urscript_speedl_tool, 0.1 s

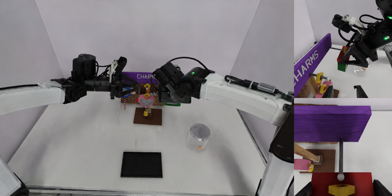R 118 450 525, 8 68 73, 100 -3 -7, 76. L -42 390 509, 97 18 19, 19 0 -98, 30. Camera 691, 1 67 75, 100 -2 0

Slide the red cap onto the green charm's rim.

speedl(in_tool([0.007, 0.005, 0.010, -0.06, 0.00, 0.06]), a=5) # right
rq_move(60) # right
speedl(in_tool([0.000, 0.000, 0.000, 0.00, 0.00, 0.00]), a=5) # left
rq_move(174) # left
